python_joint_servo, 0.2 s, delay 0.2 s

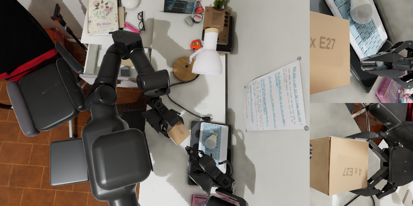R joints -96 -66 98 -124 -58 17 63, 306 -77 135, -35 68 -64, 89 46 1, 0. L joints 133 116 135 -153 105 53 29, 278 22 92, 36 -71 -60, -90 -44 0, 87. Camera 173 37 916, 5 18 -98, 96 -26 0
right.servo_j([-1.679, -1.144, 1.702, -2.170, -1.011, 0.290, 1.094])
right.gripper.move(0.000)
left.servo_j([2.329, 2.029, 2.360, -2.665, 1.829, 0.930, 0.501])
left.gripper.move(0.087)

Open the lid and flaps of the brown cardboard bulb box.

right.servo_j([-1.677, -1.135, 1.703, -2.185, -1.017, 0.301, 1.071])
left.servo_j([2.329, 2.029, 2.360, -2.665, 1.829, 0.929, 0.501])
left.gripper.move(0.072)
